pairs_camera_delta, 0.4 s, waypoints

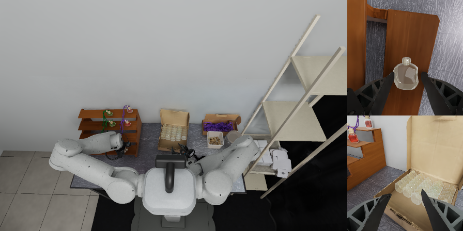R 13 205 1227, -43 -49 76, 88 -40 25, 51. L -361 247 1316, -1 39 92, 14 91 -38, 46. Camera 1308, -2 -54 -84

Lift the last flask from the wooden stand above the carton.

R: position x=-1 y=+0 z=+0 rotation rx=+0.0 ry=-0.1 rz=+0.0 grip=+2 | L: position x=+1 y=+1 z=+0 rotation rx=-0.2 ry=-0.1 rz=-0.1 grip=-22
